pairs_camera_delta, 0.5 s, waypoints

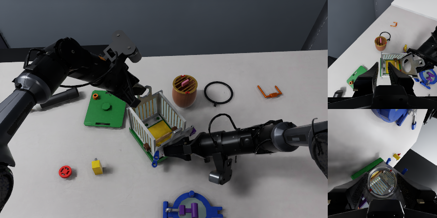R 36 104 731, -84 19 51, -52 -1 -85, 78. L -66 -57 692, 55 14 82, 55 68 -48, 25. Camera 719, 0 -59 -81

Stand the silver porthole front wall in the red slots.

R: position x=+0 y=+0 z=+0 rotation rx=-0.1 ry=+0.0 rz=+0.0 grip=+15 | L: position x=-8 y=+18 z=-11 rotation rx=-0.4 ry=-0.7 rz=-4.4 grip=+35
